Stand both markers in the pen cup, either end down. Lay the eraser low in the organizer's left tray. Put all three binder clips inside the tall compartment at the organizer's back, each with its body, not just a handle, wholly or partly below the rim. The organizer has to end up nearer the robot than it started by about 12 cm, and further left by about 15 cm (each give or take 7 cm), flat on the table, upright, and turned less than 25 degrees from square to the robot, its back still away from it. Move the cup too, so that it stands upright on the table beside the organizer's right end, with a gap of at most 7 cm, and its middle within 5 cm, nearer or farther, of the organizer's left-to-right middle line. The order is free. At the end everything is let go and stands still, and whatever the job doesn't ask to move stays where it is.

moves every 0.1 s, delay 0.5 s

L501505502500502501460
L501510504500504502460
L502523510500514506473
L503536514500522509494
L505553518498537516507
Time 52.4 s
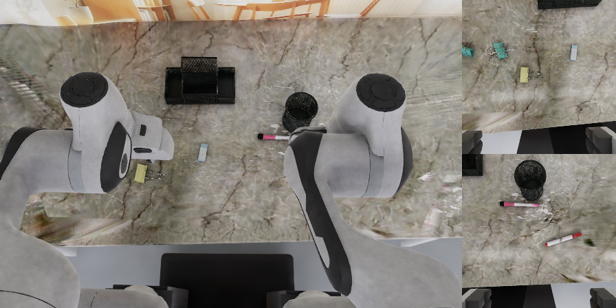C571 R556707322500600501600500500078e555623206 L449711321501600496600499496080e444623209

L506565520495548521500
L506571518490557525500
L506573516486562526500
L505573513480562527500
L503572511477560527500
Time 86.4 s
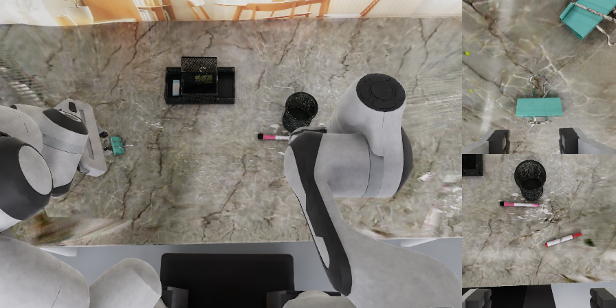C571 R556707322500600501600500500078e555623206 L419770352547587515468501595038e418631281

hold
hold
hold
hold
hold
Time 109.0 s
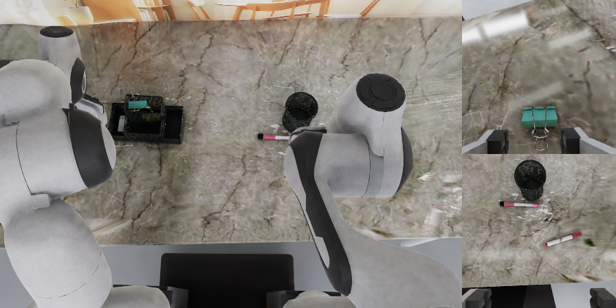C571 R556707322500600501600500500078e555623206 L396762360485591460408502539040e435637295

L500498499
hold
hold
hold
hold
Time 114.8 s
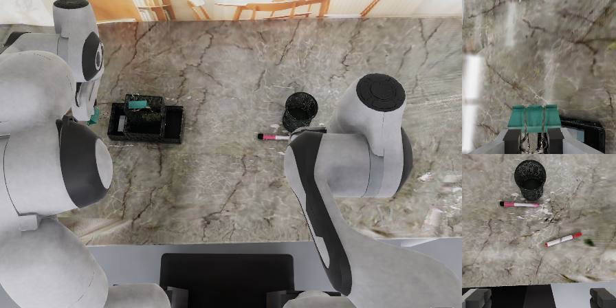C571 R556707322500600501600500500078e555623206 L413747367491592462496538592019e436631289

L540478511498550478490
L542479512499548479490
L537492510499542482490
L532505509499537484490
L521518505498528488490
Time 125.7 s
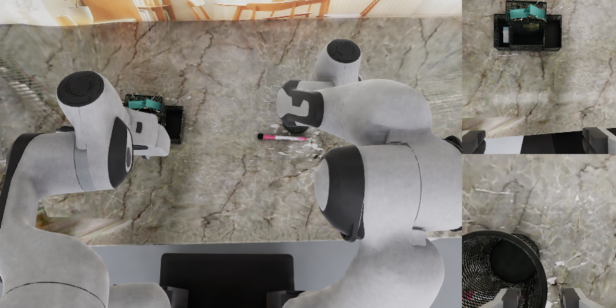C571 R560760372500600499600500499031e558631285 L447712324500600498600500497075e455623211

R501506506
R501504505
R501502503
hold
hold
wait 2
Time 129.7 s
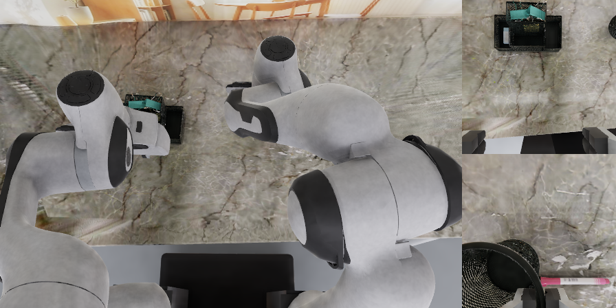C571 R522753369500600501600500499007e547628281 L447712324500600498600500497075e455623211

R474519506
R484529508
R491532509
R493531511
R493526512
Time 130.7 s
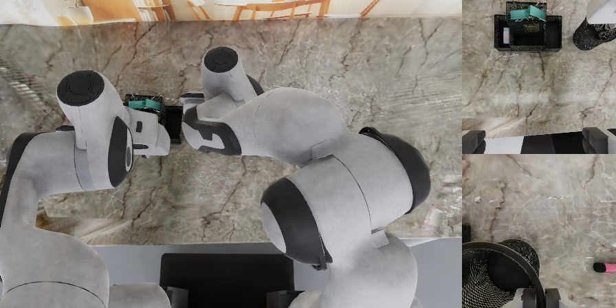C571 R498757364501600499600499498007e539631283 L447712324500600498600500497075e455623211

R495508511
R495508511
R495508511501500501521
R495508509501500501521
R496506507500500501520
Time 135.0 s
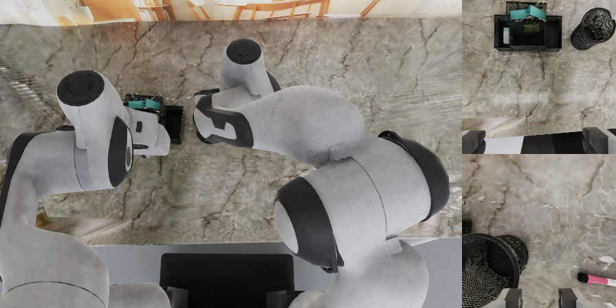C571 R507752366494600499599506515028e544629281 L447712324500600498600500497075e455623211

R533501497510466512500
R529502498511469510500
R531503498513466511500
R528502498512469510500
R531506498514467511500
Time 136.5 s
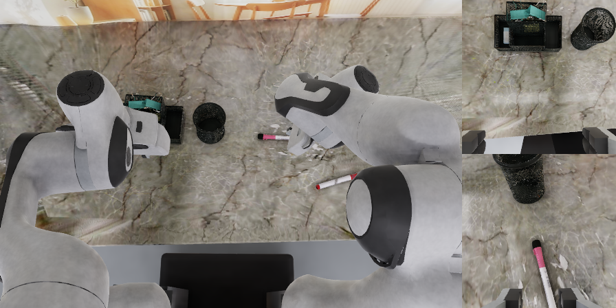C571 R543757359459591503524508597028e566627278 L447712324500600498600500497075e455623211

R494506515503499503500
R495504515502501502500
R496503514
R497503513
R497503513
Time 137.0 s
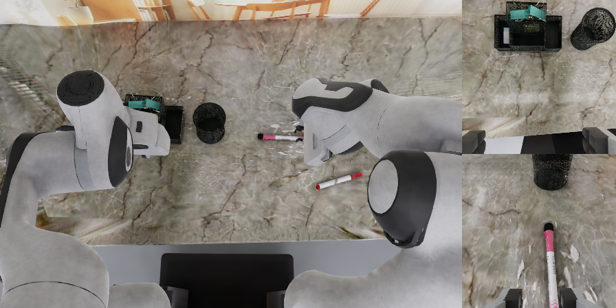C571 R548766356452588500505502600028e574631282 L447712324500600498600500497075e455623211

R497503511
R498503508
R499503504
R500501502
hold
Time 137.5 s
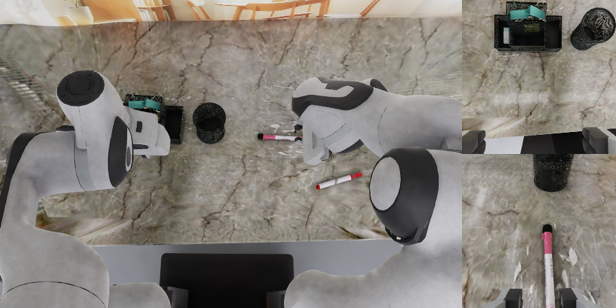C571 R547766357451587501503501600028e575632284 L447712324500600498600500497075e455623211

hold
R500498499
R500499498
R500499498
R501499498
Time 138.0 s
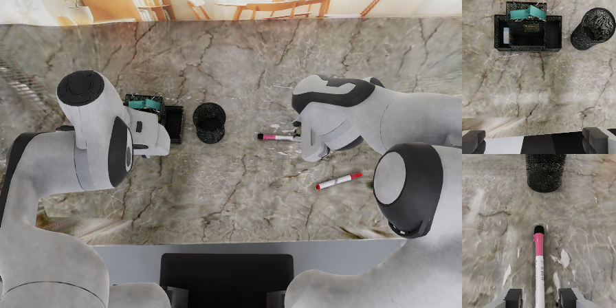C571 R547768360450586502504500600028e577634285 L447712324500600498600500497075e455623211

R501499498
R501499498
R501499498
R501499498
R501499498
R501499498
R501499498
R501499498
R501499498
R500504498
R500510498
R500519499
R500528500
R499533501
R499536502
R499534504
R499530506
R499524508
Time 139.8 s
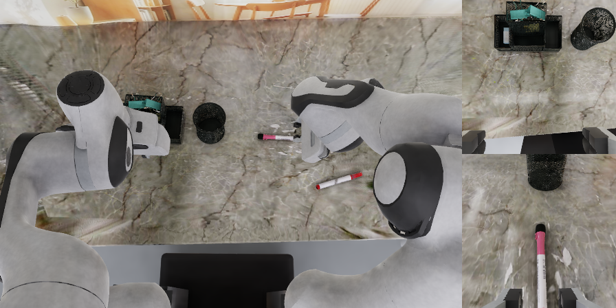C571 R547769359451587502504500600028e577635286 L447712324500600498600500497075e455623211

R499519509501498502500
R499515509502498502500
R499513509502498501500
R500512508
R499511508
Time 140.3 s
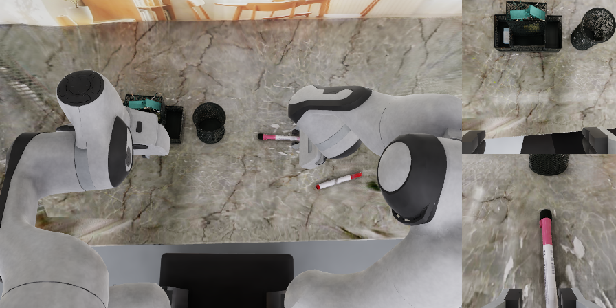C571 R547776357451587502506501600028e580639290 L447712324500600498600500497075e455623211

R499511508
R499511507
R499510506
R500508505
R500504503
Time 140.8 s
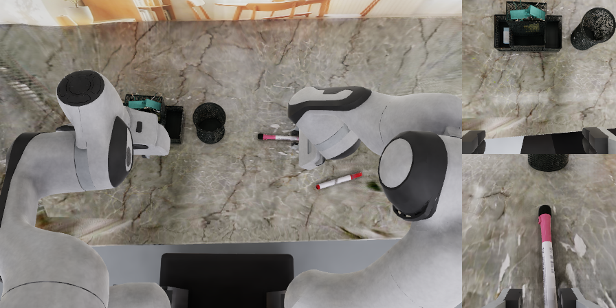C571 R547778358451587502506501600028e581641292 L447712324500600498600500497075e455623211

hold
hold
hold
R500499501500500500495
R500499501500500500495
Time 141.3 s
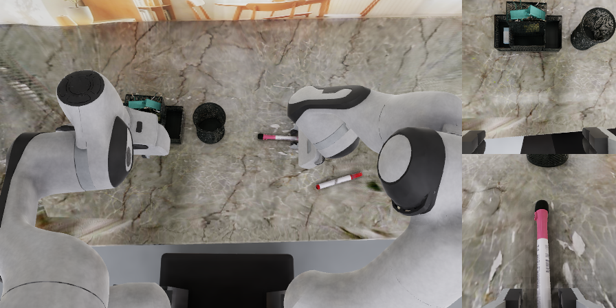C571 R547781359450587502504500600028e582643293 L447712324500600498600500497075e455623211

R500499501500500500491
R499499500500500500491
R499499499500500500495
R499499499500500500495
R499499499500500500495
R500499499500500500495
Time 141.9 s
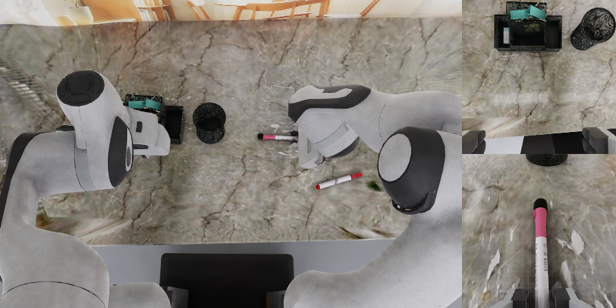C571 R547781360450587502504500600020e582644294 L447712324500600498600500497075e455623211

R500499499500500500495
R500499499500500500495
R500492499500500500506
R500485499
R499467498494505498500
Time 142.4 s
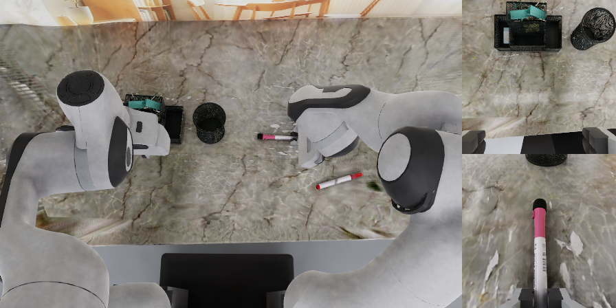C571 R547781360450587502503500600010e582644294 L447712324500600498600500497075e455623211

R498448498489509496500
R492428495479516492500
R492434494480515491500
R488426492475519487500
R491443489479516489500
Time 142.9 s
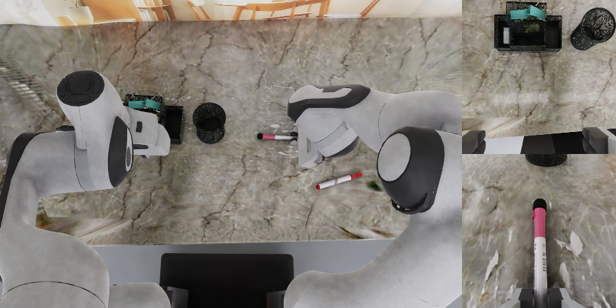C571 R547781360450587502503500600010e582644294 L447712324500600498600500497075e455623211

R485446488475520486500
R486456488477520485500
R478452488472525481500
R480457490475522483500
R471457490473525479500
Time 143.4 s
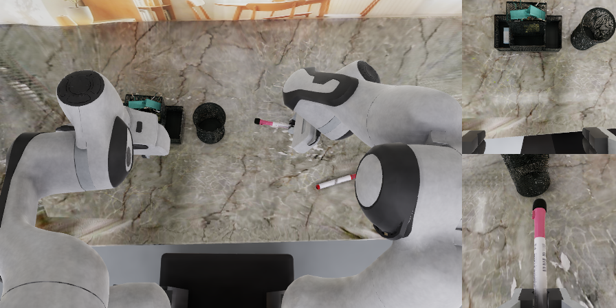C571 R542762362455589492521520596010e570632285 L447712324500600498600500497075e455623211

R475464491477523479500
R466463491473527474500
R472469492477523477500
R461470493475526472500
R472480496481520478500
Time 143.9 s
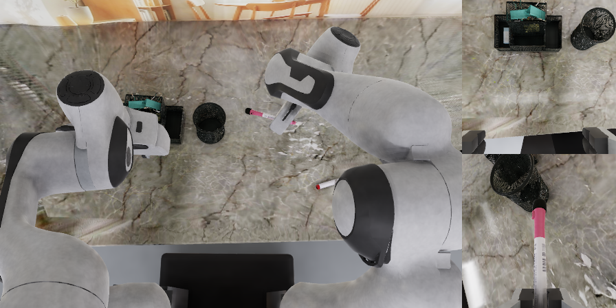C571 R533746359466590474549541577010e561627279 L447712324500600498600500497075e455623211

R461481496477524472500
R454483496476525469500
R446481497475526465500
R446484500479522468500
R450488502483518471500
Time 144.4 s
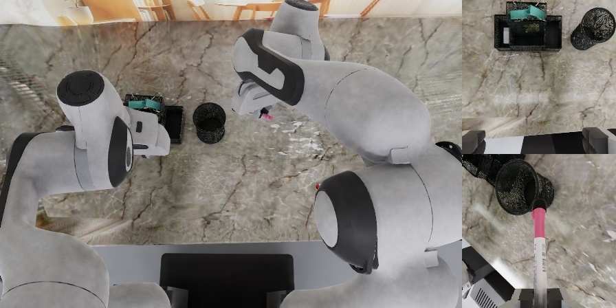C571 R519734356479587456578542546010e555627280 L447712324500600498600500497075e455623211

R461495504487514477500
R470500504490510482500
R484503505493507487500
R493505505495505490500
R501502505496503492500
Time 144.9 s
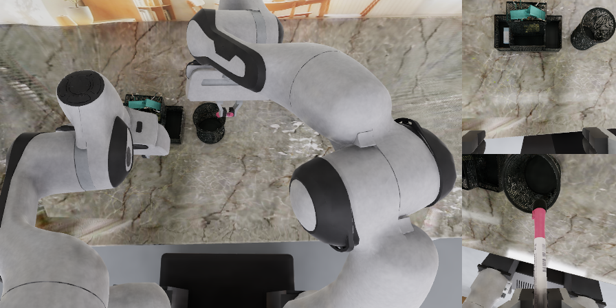C571 R498727353491578438597520511010e548633288 L447712324500600498600500497075e455623211

R505499504497502494500
R506496503498501495500
R506494502498501495500
R505494501498500496500
R505494500499500496500
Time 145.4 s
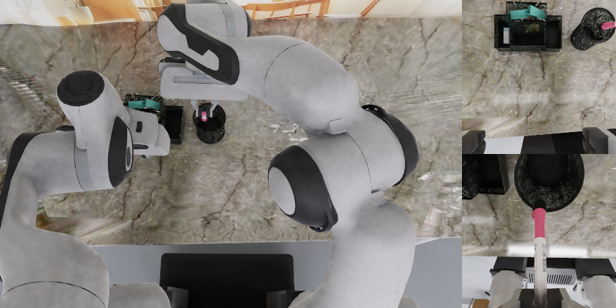C571 R487729354496572431600505499010e542641296 L447712324500600498600500497075e455623211

R504496501499500497500
R502498500
hold
hold
hold
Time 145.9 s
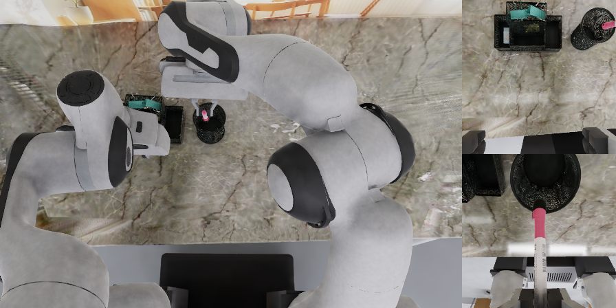C571 R487729354497571430600503498010e542642297 L447712324500600498600500497075e455623211

hold
hold
hold
hold
R500505502
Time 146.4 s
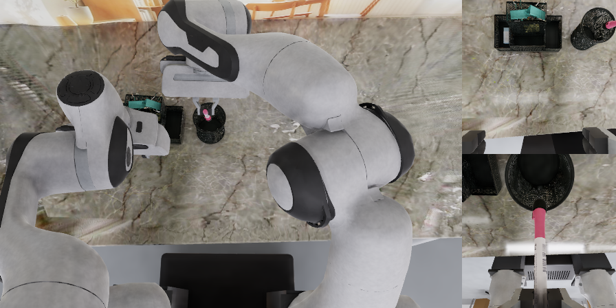C571 R488728354498571429600500498010e542643297 L447712324500600498600500497075e455623211

R500510503
R500525507
R500539511
R498549515
R497554516
R496550516
R496545516
R497535515502499503500
R497528513502499503500
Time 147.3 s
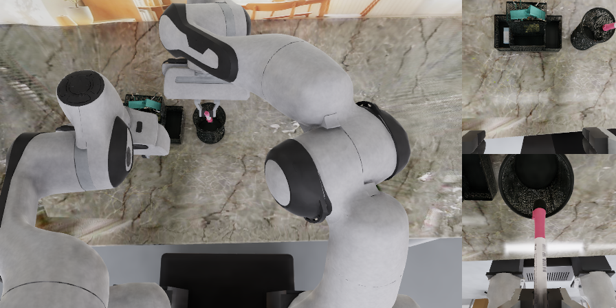C571 R489734355499570429600499498010e541646300 L447712324500600498600500497075e455623211

R497520511503499503500
R497514509503499503500
R497508507503499503500
R497505506502499503500
R498503505502499503500
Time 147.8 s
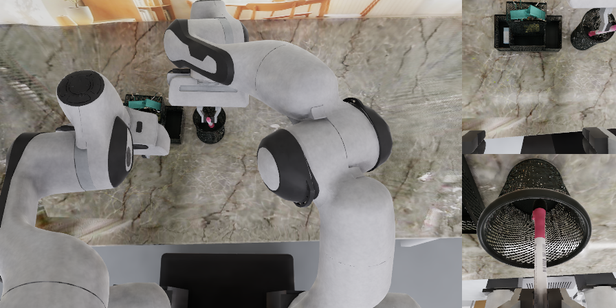C571 R489751359500569428600498497010e539655306 L447712324500600498600500497075e455623211

R498503504502499503500
R499503504502499502500
R499503503502499502500
R499503503502499502500
R499503502
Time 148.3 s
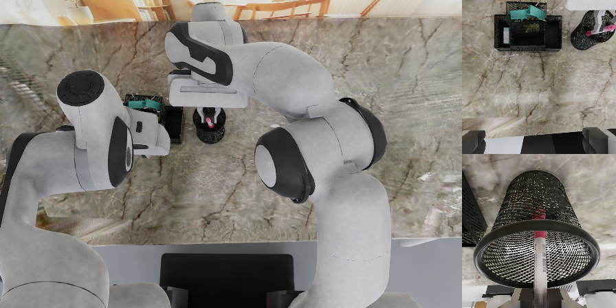C571 R488754361499569428600498497010e539659308 L447712324500600498600500497075e455623211

hold
hold
hold
hold
hold
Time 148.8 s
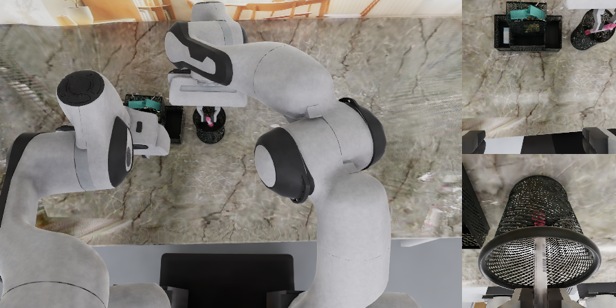C571 R488755362499570429600500498010e539659308 L447712324500600498600500497075e455623211

R501499499500500500518
R501499499500500500518
R501499499500500500513
hold
hold
hold
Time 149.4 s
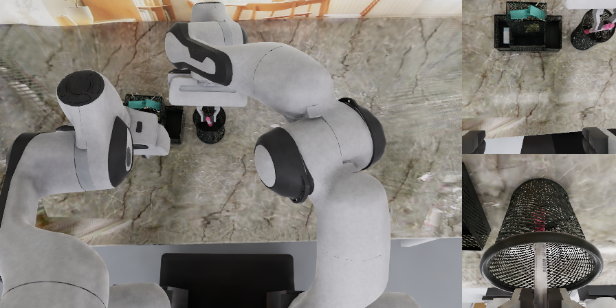C571 R488755362498571429600500498012e538659308 L447712324500600498600500497075e455623211

hold
hold
R501493501
R500488504
R500474507500499501506
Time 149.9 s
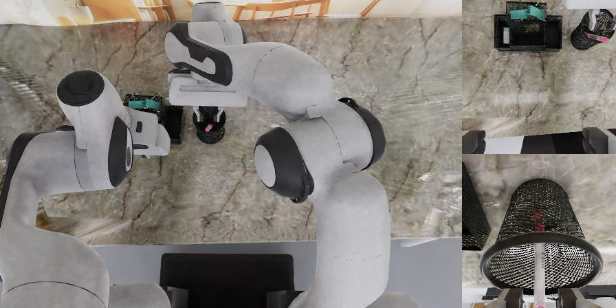C571 R488755362498571429600500498028e539659308 L447712324500600498600500497075e455623211

R501462511500499502506
R508457506501497504505
R515459500501495507500
R535470489503491514500
R553482479505487519500
R571496470509480527500
R582505463513475534500
R585511458517470538500
R562507462514477528500
